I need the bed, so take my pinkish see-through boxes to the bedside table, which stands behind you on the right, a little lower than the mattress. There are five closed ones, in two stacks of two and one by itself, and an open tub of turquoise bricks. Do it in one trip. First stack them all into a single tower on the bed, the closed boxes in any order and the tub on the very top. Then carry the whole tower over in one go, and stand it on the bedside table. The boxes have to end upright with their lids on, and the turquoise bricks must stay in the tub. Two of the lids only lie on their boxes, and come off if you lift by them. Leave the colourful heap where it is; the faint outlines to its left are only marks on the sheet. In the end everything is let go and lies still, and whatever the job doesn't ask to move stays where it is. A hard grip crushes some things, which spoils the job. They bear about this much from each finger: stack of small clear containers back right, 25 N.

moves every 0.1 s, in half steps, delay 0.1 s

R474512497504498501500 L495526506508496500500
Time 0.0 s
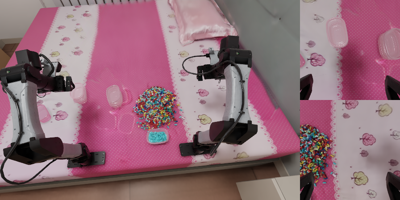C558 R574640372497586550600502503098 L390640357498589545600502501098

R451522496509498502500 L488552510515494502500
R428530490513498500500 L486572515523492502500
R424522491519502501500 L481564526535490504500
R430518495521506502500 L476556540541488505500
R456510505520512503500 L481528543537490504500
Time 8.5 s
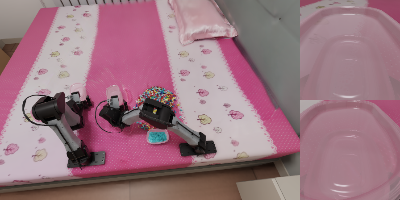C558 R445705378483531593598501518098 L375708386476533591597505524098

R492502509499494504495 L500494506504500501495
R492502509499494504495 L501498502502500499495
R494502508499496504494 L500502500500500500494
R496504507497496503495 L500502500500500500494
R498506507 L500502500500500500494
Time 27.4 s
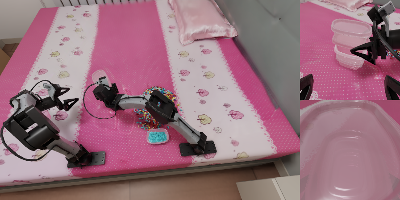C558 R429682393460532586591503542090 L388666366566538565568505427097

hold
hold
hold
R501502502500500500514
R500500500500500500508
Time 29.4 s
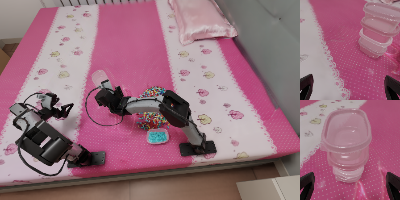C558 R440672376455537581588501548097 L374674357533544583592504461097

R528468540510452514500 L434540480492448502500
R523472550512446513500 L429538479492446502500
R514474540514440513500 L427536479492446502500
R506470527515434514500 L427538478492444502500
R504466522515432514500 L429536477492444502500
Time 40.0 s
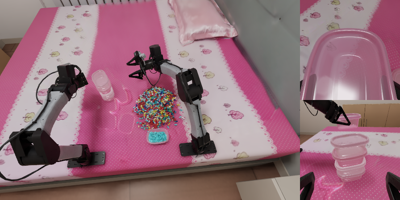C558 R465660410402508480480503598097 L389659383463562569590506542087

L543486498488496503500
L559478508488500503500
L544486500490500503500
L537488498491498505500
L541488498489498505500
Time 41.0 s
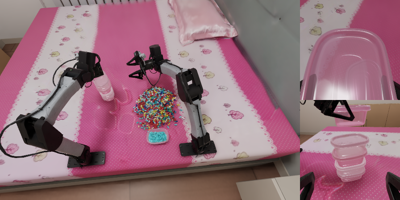C558 R465660410402508480480503598097 L412650391468564570593507536087

L517506495484496509500
L507508490486496508500
L501508489486494510500
L500510487486494510500
L501510489484496511500
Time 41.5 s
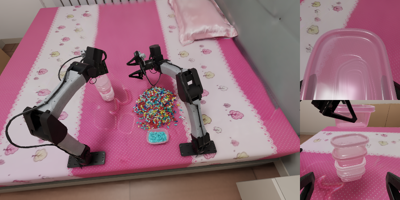C558 R465660410402508480480503598097 L417650394467566567593510535087

L501512489484496511500
L499512490484496511500
L494510487486496510500
L489508484488496508500
L487506483492496507500
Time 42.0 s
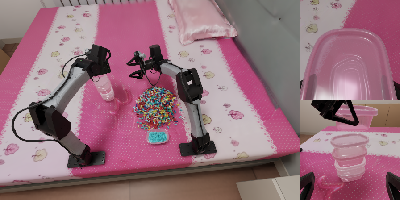C558 R465660410402508480480503598097 L420651395466569564593513534087

L487504483492496509500
L487504485494496508500
L487506485494496508500
L488504487493496506500
L493502490495498504500
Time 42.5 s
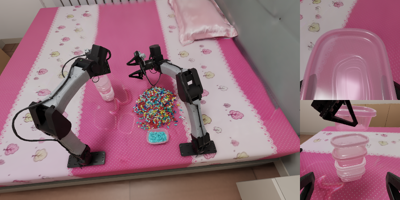C558 R465660410402508480480503598097 L419651394464570562592516535087

L496500493
hold
hold
hold
hold
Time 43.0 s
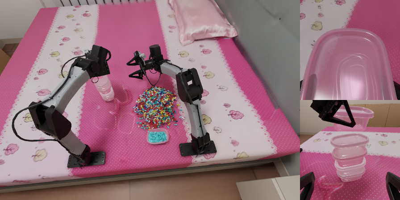C558 R465660410402508480480503598097 L418651393463570561592518535087

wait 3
L505504496499498498500
L511508488499496496500
L510520493491498498500
L507530496482498503500
L500536500485498504500
L498540499487498504500
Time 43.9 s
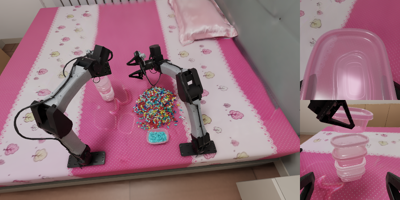C558 R465660410402508480480503598097 L420652393463572558592518536087

L496536493492500502500
L496536493494500502500
L498532499
L502518506
L503512512
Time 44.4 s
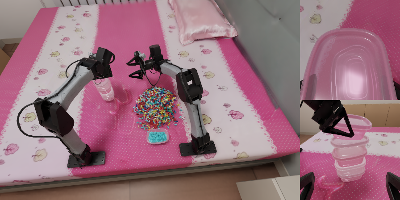C558 R465660410402508480480503598097 L420657393461574555591522535087

L503512512
L503514510506500498500
L502514508511500495500
L499516504517500493500
L497508497522500491500
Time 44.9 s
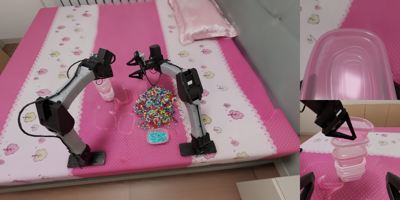C558 R465660410402508480480503598097 L421659394462573557591520536087

L498506492524500489500
L498506494524500489500
L499508496524502489500
L498508494522502489500
L500506494517502493500
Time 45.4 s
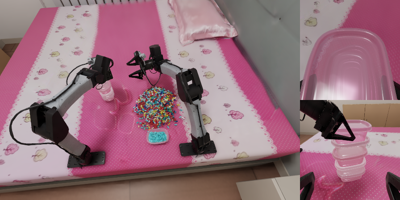C558 R465660410402508480480503598097 L420662393465566566592510539087

L501506496511502495500
L501504498507502496500
L501504496
L501502496
L501502496
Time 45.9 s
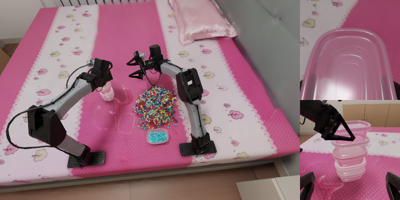C558 R465660410402508480480503598097 L420662393466563570592506539087

L501502496
L499502496
L501502496
L501502496
hold
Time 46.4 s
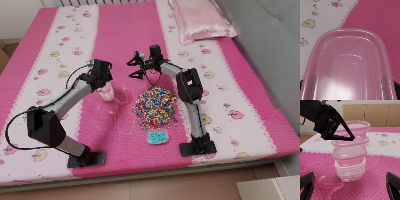C558 R465660410402508480480503598097 L420662392467563570592505539087

hold
hold
hold
hold
L500502500498500501514
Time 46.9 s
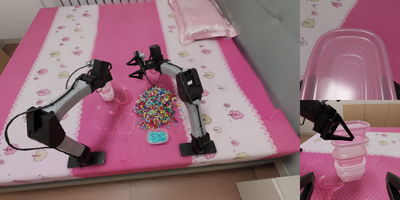C558 R465660410402508480480503598097 L420662392467563571592505539087

L500502500498500501511
L500502500498500501507
hold
hold
hold
R495496497 L501480496
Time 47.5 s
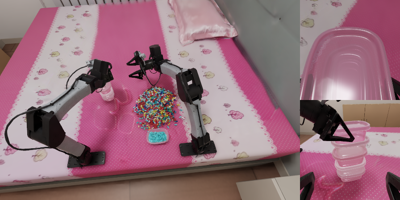C558 R465660410402508480480503598097 L420663392468563571592504538097

R493490496 L502458493
R493486496499500498500 L512436476
R493482498 L522424460
R494480500 L517442458
R492472500 L519458444504508501500
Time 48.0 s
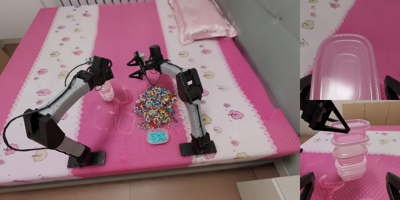C558 R466661410402509480481505598097 L423655389470564571593505536097

R491468498506498500500 L522474433505516503500
R491470498506498500500 L523484437506518505500
R489468497506498500500 L531498441506528507500
R488472495 L535512448506536507500
R486468496504500499500 L545522447506546507500
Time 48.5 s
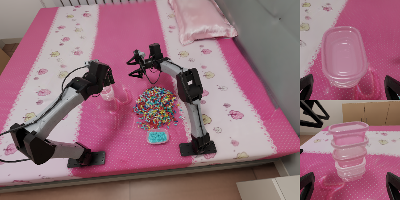C558 R465659410402510480481505598097 L428651377479562576597504524097

R484462494506500498500 L556512450511552501500
R484456494506498498500 L564504454514556498500
R484454494506498498500 L566506454514556498500
R485458492505498496500 L568508453513558496500
R485466492 L570510453513558496500
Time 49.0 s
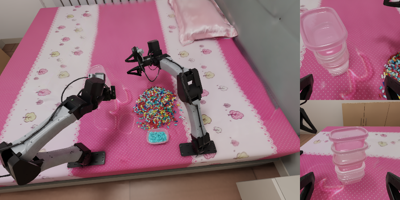C558 R464653410403511480481504598097 L435656365503559580600506493097

R485472492503500495500 L569512451513558496500
R484474494 L570512448515558494500
R484474494500498494500 L570514448515558494500
R484470494 L572512446514558492500
R482476497500498494500 L572512446514560492500
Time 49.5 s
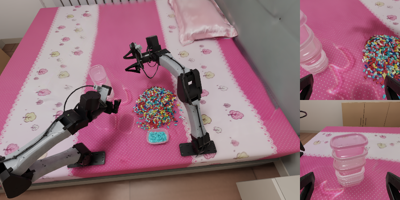C558 R462645409403513481481502598097 L444662354531556577591506460097

R480500497495498491500 L573514443514560490500
R479514500493500490500 L572516441514560490500
R478520502490500488500 L574516439512560490500
R480522504490500488500 L572516439513560488500
R480518504491498490500 L571516438513560486500
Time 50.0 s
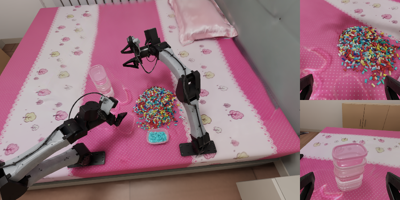C558 R461635408403515481481499598097 L455670343557553563572505431097

R484524503491498492500 L571518436513560486500
R484532503491498492500 L572516433512562484500
R484538503491498492500 L570514434511562482500
R485538504492498494500 L570514432513562482500
R485538504493498496500 L566510433513560482500
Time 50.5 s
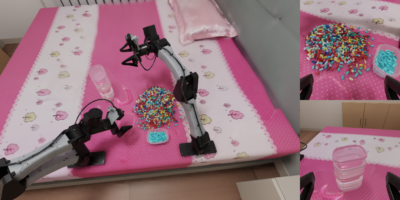C558 R460633408403517481481500598097 L465678332577549541545503411097

R487536506494498495500 L562508440511554482500
R487536506494498495500 L552500449511546482500
R487532506495498497500 L538486466511532482500
R492520502 L531484472510528483500
R498504501 L528484475510524483500
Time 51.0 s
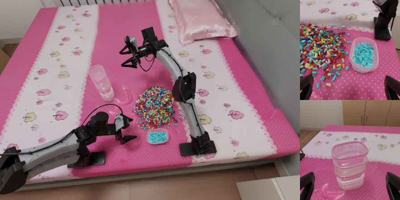C558 R458638409404519480480503598097 L473685324586546519521502402097

L528490473508524485500
L524494474507522488500
L522494477505520490500
L519492480507518490500
L519492480505518490500
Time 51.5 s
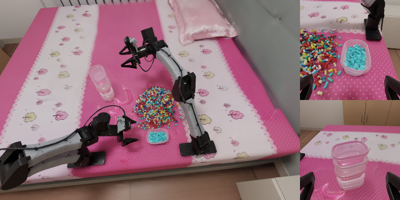C558 R458638409404519480480503598097 L477686321589543511511502401097

L519496478505518490500
L516494483505514490500
L511492486505512490500
L508488491504508493500
L506488492504508493500
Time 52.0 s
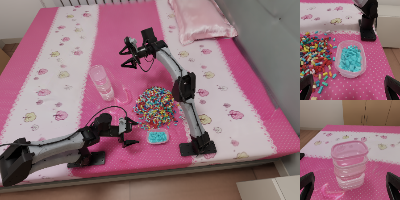C558 R458638409404519480480503598097 L478687319591542506505503400097

L507490494504506493500
L507490494502506493500
L505492496503504495500
L503496497
hold
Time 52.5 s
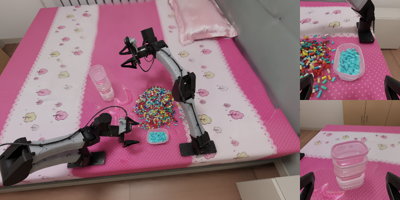C558 R458638409404519480480503598097 L479686318592539505503504400097

hold
hold
hold
L510518499499500504500
L521534502498500509500
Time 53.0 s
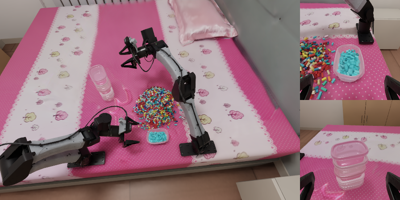C558 R458638409404519480480503598097 L480686318592538504502505400097

L533554505500498513500
L540558515502492514500
L545550520505490509500
L554534528509490504500
L561514532510488493500
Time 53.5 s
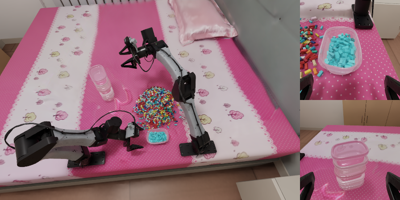C558 R458638409404518480480503598097 L485701315586551498498500400097

L568496534511488486500
L570486534509488481500
L572482531508490477500
L571484529506490477500
L570486525506490477500
